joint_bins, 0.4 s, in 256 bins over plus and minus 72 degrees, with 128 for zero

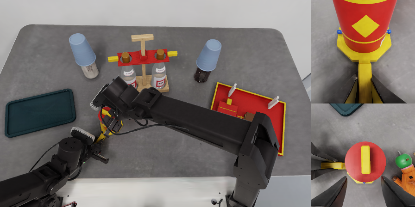R joints 56 109 88 -35 -2 -6, 271 110 135, 24 48 -85, 89 -46 -1, 43. L joints -32 63 1 22 -4 -1, 219 176 17, 67 -35 -66, -46 -89 -1, 16. Camera -2 -12 747, 46 -3 -89, -1 -100 3

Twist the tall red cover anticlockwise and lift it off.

128 129 129 128 128 129 117 128 128 128 128 128 128 0
